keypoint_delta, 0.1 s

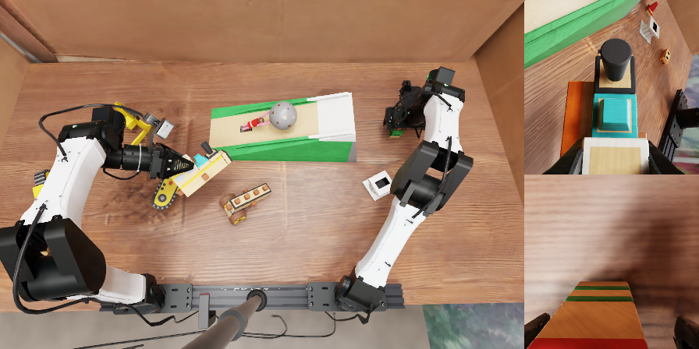R 426 828 454, 0 97 25, 100 0 0, 71. L -181 660 256, 87 49 8, 46 -72 -53, 31. Camera 850, 0 95 33, 100 0 0

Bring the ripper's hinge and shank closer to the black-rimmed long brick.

R493500503494500499503500500 L500500500486522517514478483
